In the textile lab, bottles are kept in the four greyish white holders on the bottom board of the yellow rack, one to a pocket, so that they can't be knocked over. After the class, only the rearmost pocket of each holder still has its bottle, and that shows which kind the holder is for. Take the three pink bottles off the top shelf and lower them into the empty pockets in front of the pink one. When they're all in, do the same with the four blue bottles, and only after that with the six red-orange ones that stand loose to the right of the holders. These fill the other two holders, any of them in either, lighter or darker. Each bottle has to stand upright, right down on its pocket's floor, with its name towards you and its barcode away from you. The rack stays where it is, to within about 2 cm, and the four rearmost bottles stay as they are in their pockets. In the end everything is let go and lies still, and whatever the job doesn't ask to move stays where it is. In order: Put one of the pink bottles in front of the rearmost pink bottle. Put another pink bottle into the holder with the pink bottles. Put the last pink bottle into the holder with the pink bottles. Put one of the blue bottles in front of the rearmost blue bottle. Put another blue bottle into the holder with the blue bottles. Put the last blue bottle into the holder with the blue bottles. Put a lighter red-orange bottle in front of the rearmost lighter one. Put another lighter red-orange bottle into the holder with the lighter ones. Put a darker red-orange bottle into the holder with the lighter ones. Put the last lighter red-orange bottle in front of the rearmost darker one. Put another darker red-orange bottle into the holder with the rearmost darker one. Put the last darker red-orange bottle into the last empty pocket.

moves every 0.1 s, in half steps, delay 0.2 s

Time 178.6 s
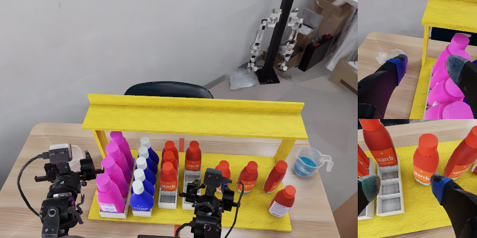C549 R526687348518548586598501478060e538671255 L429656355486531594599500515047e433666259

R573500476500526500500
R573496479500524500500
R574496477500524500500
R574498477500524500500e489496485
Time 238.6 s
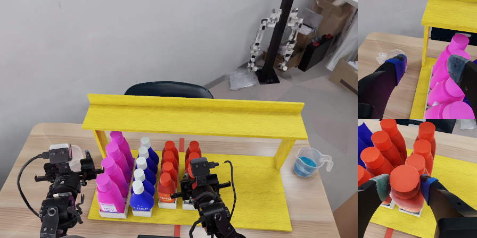C549 R510680351481550585598501522033e551669266 L429656355486531594599501515048e430664259

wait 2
R501504499
R500508497
R499524496
R500536494
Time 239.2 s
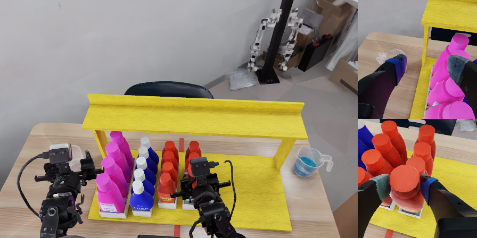C549 R510680352481548585598501522033e551669266 L429656355486531594599501515048e430664259

R502540493
R499534493
R500528494
R499524496
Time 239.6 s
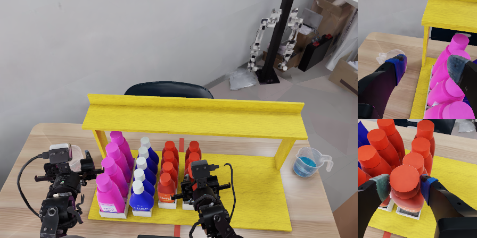C549 R511684352481548586598500521033e551669264 L429656355486531594599501515048e430664259

R497524497
R497524497
R497524497
R499516496
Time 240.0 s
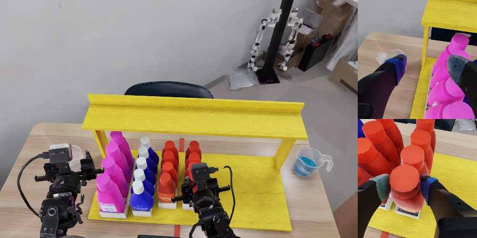C549 R511687352481548586598500521033e551669264 L429656355486531594599501515048e430664259

R499512496
R497508494
R497508494
R497506494
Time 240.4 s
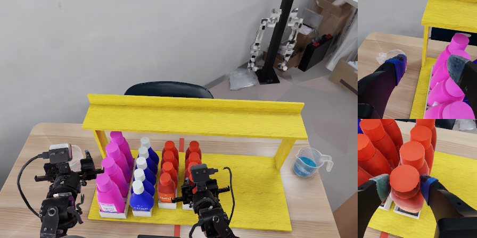C549 R511689352481548586598500521033e550669264 L429656355486531594599501515048e430664259

R497506494
R499506496
R497504497
hold
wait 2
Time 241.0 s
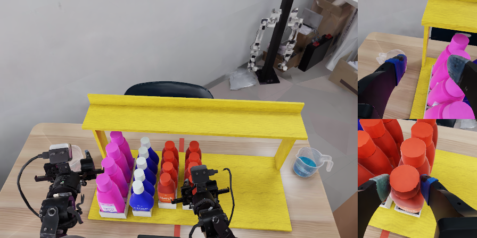C549 R511690351481549585598501521033e550669263 L429656355486531594599501515048e430664259

hold
R500500500501500501528
R500500500503500500528
R501502499500500500524
R503506497497500500506
R501504499
hold
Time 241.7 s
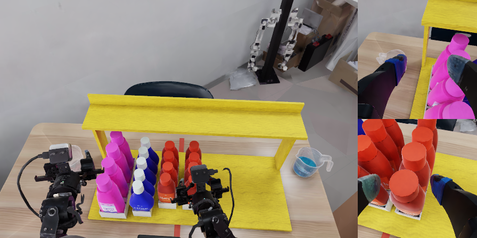C549 R510689352481547586598501522059e550669263 L429656355486531594599501515048e430664259

hold
R508494482
R513484464
R509476454499498499500
R506472454
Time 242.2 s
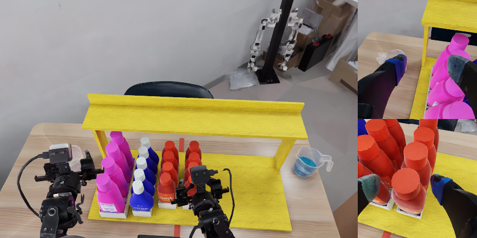C549 R510688351480547586597501522060e550669262 L429656355486531594599501515048e430664259

R510456455
R515446451
R513444464
R508448479500504500500e491500484
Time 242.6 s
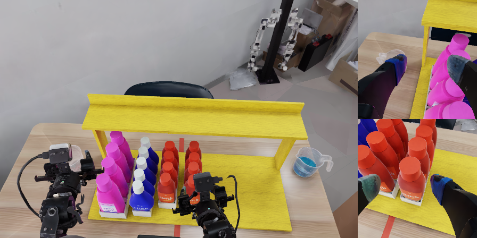C549 R512681341479548585597501523060e555667256 L429656355486531594599501515048e430664259

R506470492e483504491
R501486499
hold
hold
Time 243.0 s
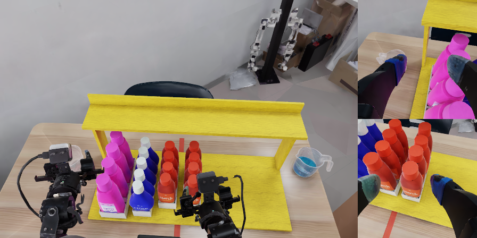C549 R513672337480547586598501522060e555666253 L429656355486531594599501515048e430664259

hold
hold
hold
hold
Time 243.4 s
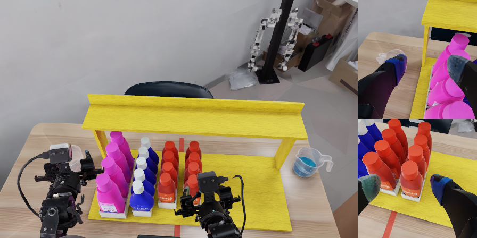C549 R513672337480547586598501522060e555666253 L429656355486531594599501515048e430664259

hold
hold
hold
hold
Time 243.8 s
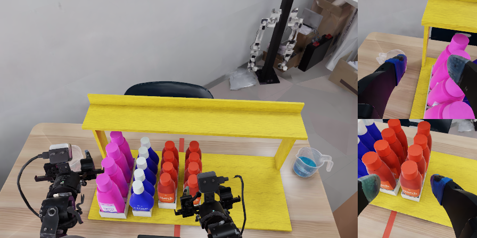C549 R513672337481548586598501522060e555666253 L429656355486531594599501515048e430664259

hold
hold
hold
hold
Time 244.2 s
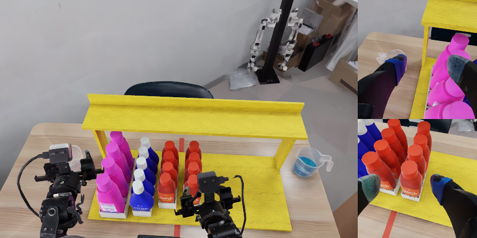C549 R513672337481548586598501522060e555666253 L429656355486531594599501515048e430664259

done
